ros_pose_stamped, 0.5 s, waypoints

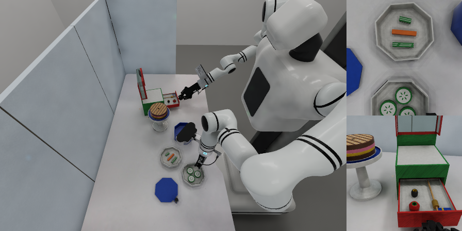R 334 -272 54, 80 18 -57, 22 -97 0, 13. L 252 152 45, 0 0 -100, -58 -81 0, 0. Camera 375 431 730, 0 -64 -77, -100 -1 0
right_pose: {position: {x: 0.3342, y: -0.2725, z: 0.0537}, orientation: {x: -0.881, y: -0.100, z: -0.459, w: 0.051}}
right_gripper: {position: 0.0129}
left_pose: {position: {x: 0.2521, y: 0.1521, z: 0.0446}, orientation: {x: 0.953, y: -0.305, z: -0.002, w: 0.001}}
left_gripper: {position: 0.0000}

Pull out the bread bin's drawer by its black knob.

right_pose: {position: {x: 0.3316, y: -0.2731, z: 0.0537}, orientation: {x: -0.881, y: -0.104, z: -0.459, w: 0.052}}
right_gripper: {position: 0.0286}
left_pose: {position: {x: 0.2543, y: 0.1502, z: 0.0383}, orientation: {x: 0.952, y: -0.305, z: 0.002, w: 0.000}}
left_gripper: {position: 0.0140}
